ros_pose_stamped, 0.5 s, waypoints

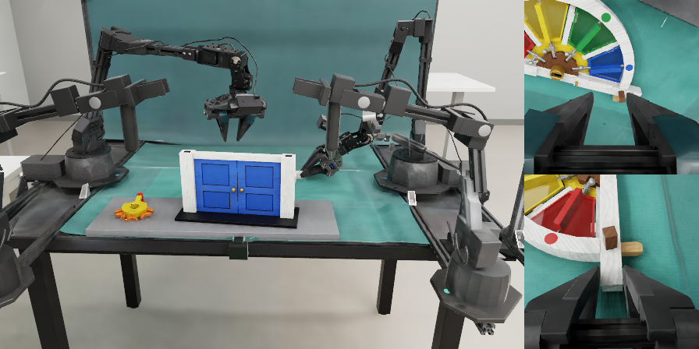R 27 -160 14, -2 83 -56, 100 3 1, 19. L -74 41 152, 14 13 -98, -39 92 6, 29. Camera -1175 -92 477, 93 4 -36, 5 -100 0
right_pose: {position: {x: 0.0267, y: -0.1596, z: 0.0140}, orientation: {x: -0.616, y: -0.634, z: -0.330, w: 0.333}}
right_gripper: {position: 0.0188}
left_pose: {position: {x: -0.0735, y: 0.0415, z: 0.1525}, orientation: {x: -0.197, y: 0.976, z: 0.048, w: 0.081}}
left_gripper: {position: 0.0290}

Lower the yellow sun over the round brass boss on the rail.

right_pose: {position: {x: 0.0271, y: -0.1599, z: 0.0143}, orientation: {x: -0.612, y: -0.634, z: -0.330, w: 0.337}}
right_gripper: {position: 0.0122}
left_pose: {position: {x: -0.1000, y: 0.1378, z: 0.2014}, orientation: {x: -0.194, y: 0.976, z: 0.048, w: 0.085}}
left_gripper: {position: 0.0296}
